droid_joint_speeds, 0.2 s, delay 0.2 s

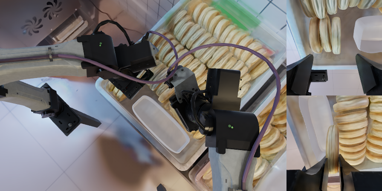R joints 39 106 105 -71 -19 -37, 281 -39 202, 3 44 -90, 98 -17 -6, 18. L joints -33 85 71 -63 -9 -31, 235 166 146, 27 1 -96, -1 -100 -1, 82. Camera 149 -7 795, 15 15 -98, 70 -72 0

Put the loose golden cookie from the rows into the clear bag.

[0.03, -0.08, -0.19, 0.11, 0.01, 0.04, 0.83, 0.01, 0.00, -0.01, 0.00, 0.00, 0.00, 0.05]
